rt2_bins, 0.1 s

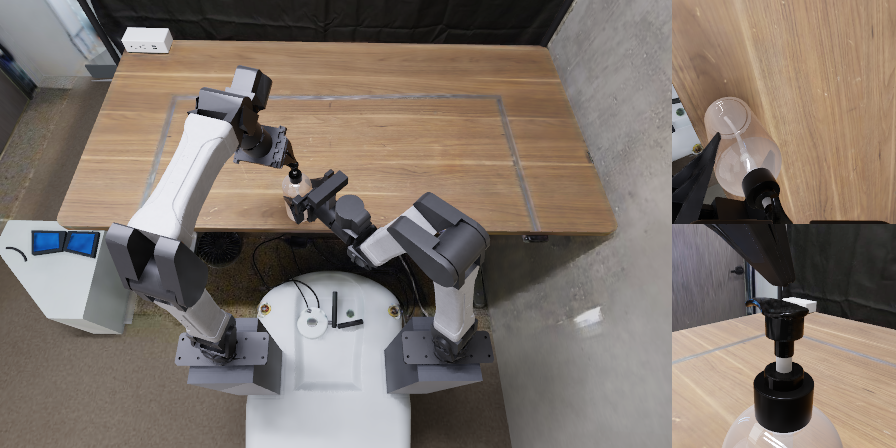R 350 91 100, 72 70 -1, 70 -72 0, 65. L 346 92 231, 36 -16 -92, 89 -22 39, 0. Camera -135 14 868, 46 -2 -89, -1 -100 2

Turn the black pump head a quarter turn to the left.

0 128 128 128 128 128 128 172 128 128 128 128 128 128 255
